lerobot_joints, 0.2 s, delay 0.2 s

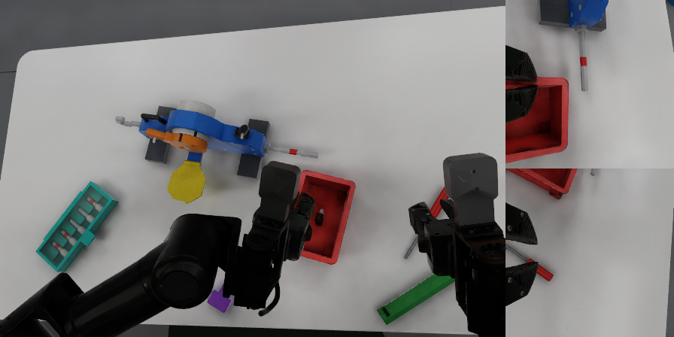R joints -6 -56 -2 -117 -103 71 -48, 429 -332 125, 49 6 -87, 13 -99 0, 23. L joints -38 4 -59 -88 85 42 74, 453 -120 49, 54 -13 -83, -23 -97 1, 4. Camera 308 -204 862, 23 20 -95, 5 -98 -20
{"right_j1.pos": -6.1, "right_j2.pos": -55.7, "right_j3.pos": -1.8, "right_j4.pos": -116.8, "right_j5.pos": -102.9, "right_j6.pos": 71.4, "right_j7.pos": -48.2, "right_grip.pos": 24, "left_j1.pos": -37.8, "left_j2.pos": 4.4, "left_j3.pos": -58.7, "left_j4.pos": -88.4, "left_j5.pos": 85.3, "left_j6.pos": 42.0, "left_j7.pos": 74.3, "left_grip.pos": 4}

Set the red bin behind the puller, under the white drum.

{"right_j1.pos": -6.1, "right_j2.pos": -55.7, "right_j3.pos": -1.8, "right_j4.pos": -116.8, "right_j5.pos": -102.9, "right_j6.pos": 71.4, "right_j7.pos": -48.2, "right_grip.pos": 26, "left_j1.pos": -38.6, "left_j2.pos": 4.5, "left_j3.pos": -58.7, "left_j4.pos": -89.2, "left_j5.pos": 86.9, "left_j6.pos": 42.4, "left_j7.pos": 75.9, "left_grip.pos": 0}
